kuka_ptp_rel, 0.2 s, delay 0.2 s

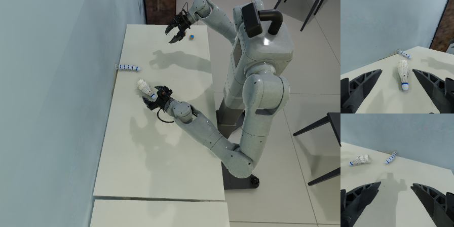R joints -111 -66 137 -114 -2 38 69, 361 -408 132, 75 30 -59, 38 -93 2, 79. L joints 86 -50 -52 -114 -35 17 1, 438 0 109, 69 -66 -29, -68 -73 5, 79. Camera 300 618 982, 3 -49 -87, -100 -5 0

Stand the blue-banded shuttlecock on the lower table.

L: PTP_REL {A1 -3.30, A2 1.57, A3 6.23, A4 0.77, A5 -1.32, A6 -0.61, A7 3.97}
